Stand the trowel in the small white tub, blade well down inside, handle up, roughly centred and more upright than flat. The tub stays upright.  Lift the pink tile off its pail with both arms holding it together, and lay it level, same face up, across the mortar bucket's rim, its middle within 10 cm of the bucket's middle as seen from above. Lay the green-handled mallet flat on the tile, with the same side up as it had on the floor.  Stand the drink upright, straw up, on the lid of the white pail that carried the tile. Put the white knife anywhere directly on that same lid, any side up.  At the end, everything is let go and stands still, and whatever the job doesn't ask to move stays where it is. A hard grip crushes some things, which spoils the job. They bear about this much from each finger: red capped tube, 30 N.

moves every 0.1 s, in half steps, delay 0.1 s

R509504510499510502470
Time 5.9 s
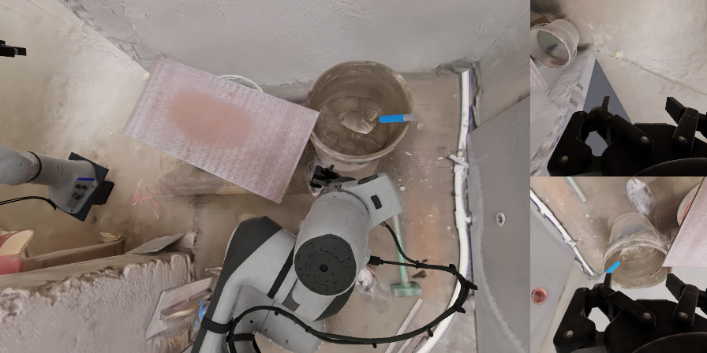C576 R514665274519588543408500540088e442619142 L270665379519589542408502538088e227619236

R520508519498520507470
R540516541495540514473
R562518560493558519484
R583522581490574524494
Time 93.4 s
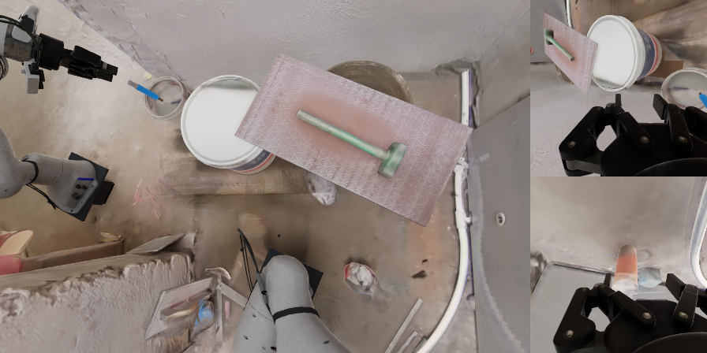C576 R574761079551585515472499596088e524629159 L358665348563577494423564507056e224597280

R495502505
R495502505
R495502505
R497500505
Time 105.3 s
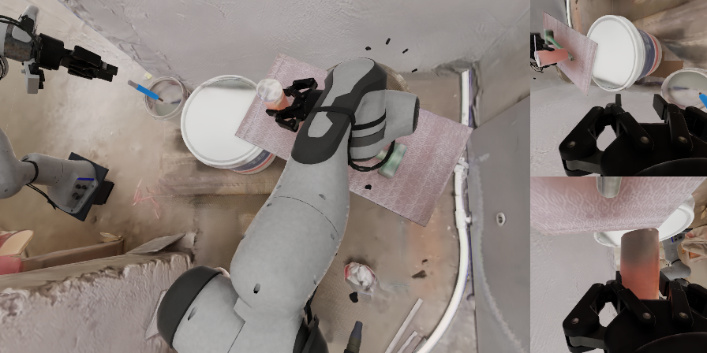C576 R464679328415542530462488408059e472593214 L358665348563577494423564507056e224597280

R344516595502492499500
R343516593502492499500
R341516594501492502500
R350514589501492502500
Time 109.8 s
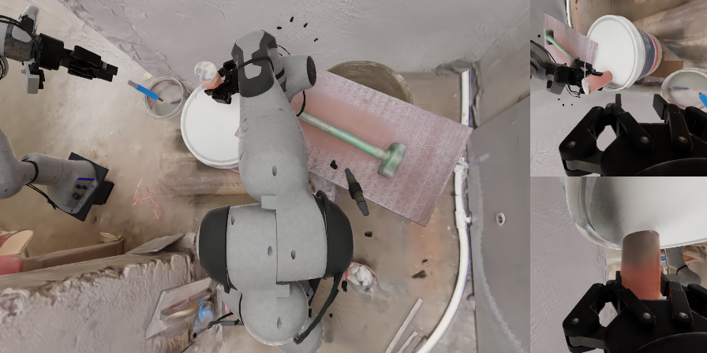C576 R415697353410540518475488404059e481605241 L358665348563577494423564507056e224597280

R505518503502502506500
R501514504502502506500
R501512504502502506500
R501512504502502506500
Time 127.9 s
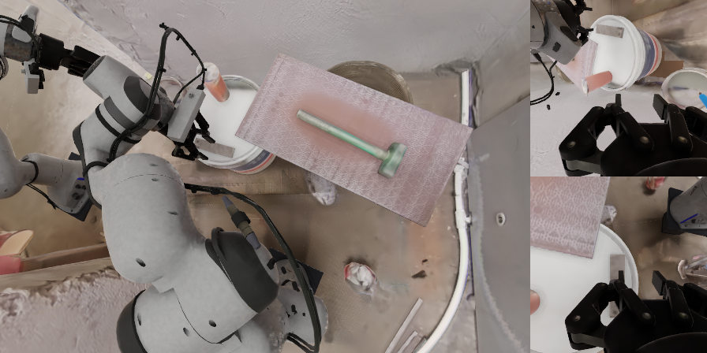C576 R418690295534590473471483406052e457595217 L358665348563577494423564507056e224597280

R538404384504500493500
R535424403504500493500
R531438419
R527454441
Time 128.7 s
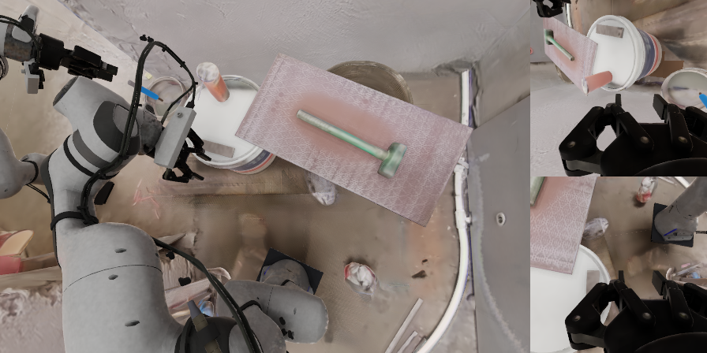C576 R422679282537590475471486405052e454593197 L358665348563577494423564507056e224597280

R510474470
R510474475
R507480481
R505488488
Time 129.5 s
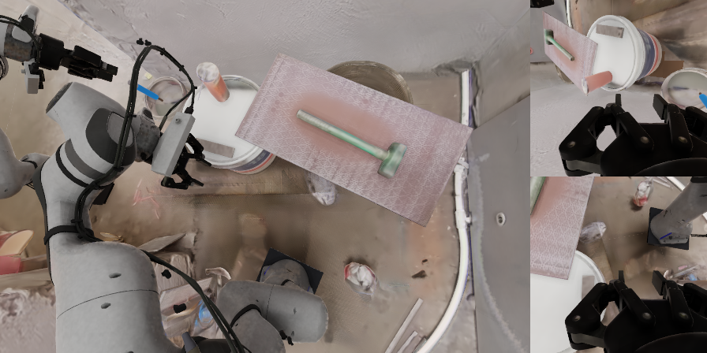C576 R424675278538589476471487405052e454593191 L358665348563577494423564507056e224597280

R498504507
R495504505
R495502505
R495502505
R495500505
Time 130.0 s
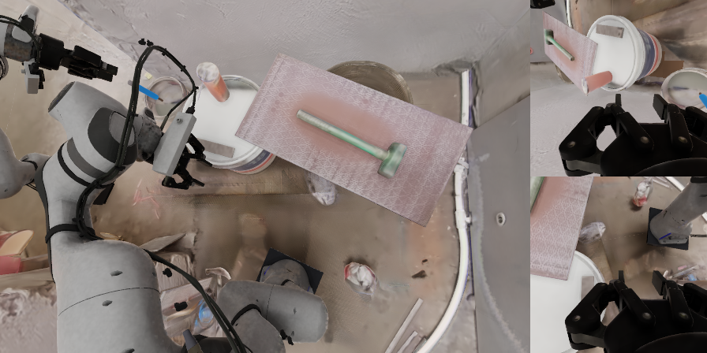C576 R424676278538589475470486406052e454593192 L358665348563577494423564507056e224597280

R495498505
R495496505
R495496505
R497498505
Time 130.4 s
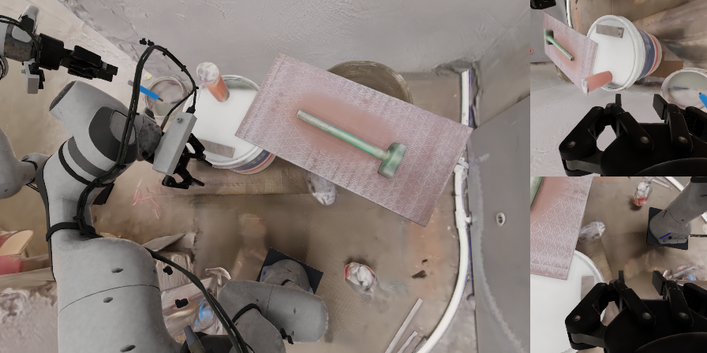C576 R424676278537589475471485406052e454593192 L358665348563577494423564507056e224597280

hold
hold
hold
hold
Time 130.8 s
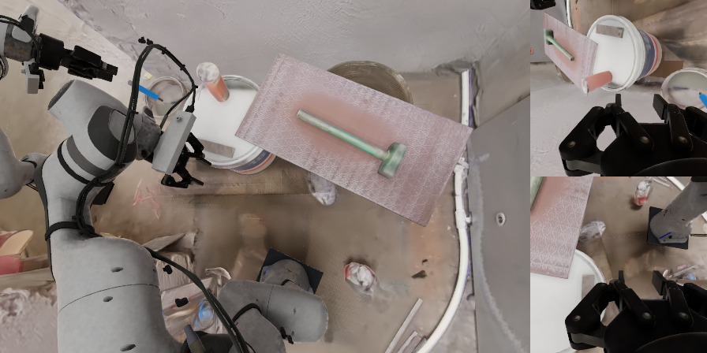C576 R424676278537589475471485405052e454593192 L358665348563577494423564507056e224597280

hold
hold
hold
hold
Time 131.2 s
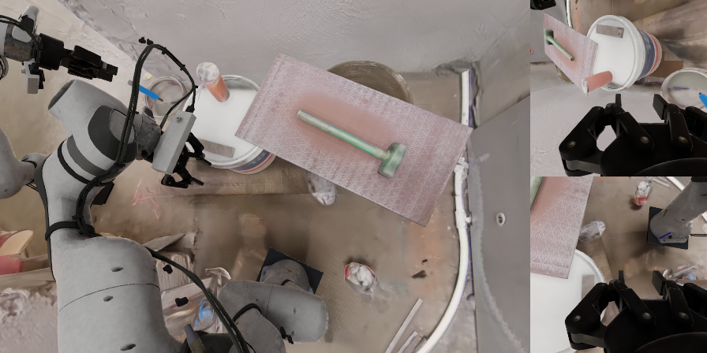C576 R424676278537589475471485406052e454593192 L358665348563577494423564507056e224597280

hold
hold
hold
hold
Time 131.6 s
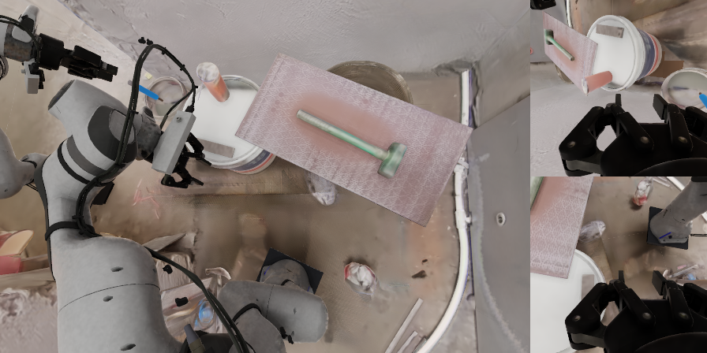C576 R423676278537589475471485406052e454593192 L358665348563577494423564507056e224597280

hold
hold
hold
hold
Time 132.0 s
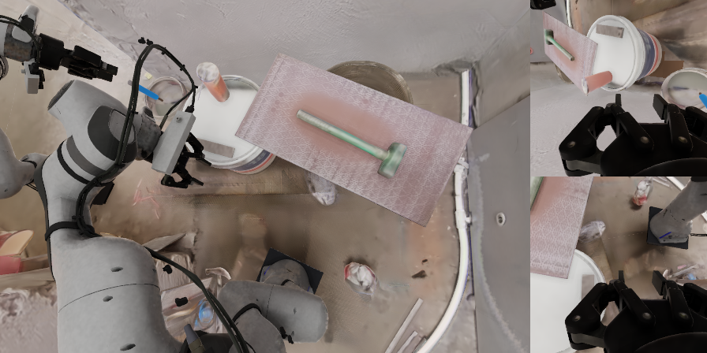C576 R423676278537589475471486406052e454593192 L358665348563577494423564507056e224597280

done
